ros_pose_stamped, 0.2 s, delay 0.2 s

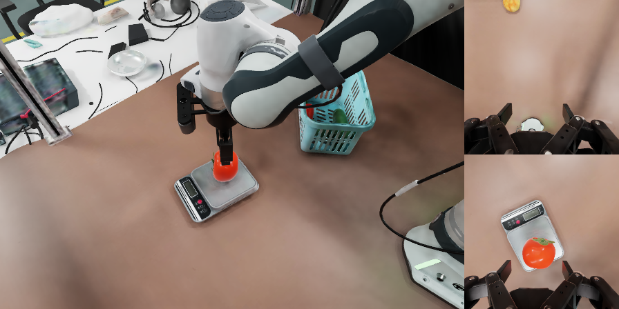R 497 -280 160, 0 0 -100, 82 -58 0, 88. L 496 547 479, -10 -2 -99, 19 -98 0, 88. Camera 149 2 739, 45 -40 -80, -66 -75 0
right_pose: {position: {x: 0.4969, y: -0.2798, z: 0.1595}, orientation: {x: 0.888, y: 0.459, z: 0.001, w: 0.001}}
right_gripper: {position: 0.0879}
left_pose: {position: {x: 0.4962, y: 0.5469, z: 0.4789}, orientation: {x: 0.994, y: 0.093, z: -0.050, w: 0.007}}
left_gripper: {position: 0.0884}

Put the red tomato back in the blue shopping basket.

right_pose: {position: {x: 0.4982, y: -0.2819, z: 0.1247}, orientation: {x: 0.888, y: 0.459, z: 0.000, w: 0.002}}
right_gripper: {position: 0.0884}
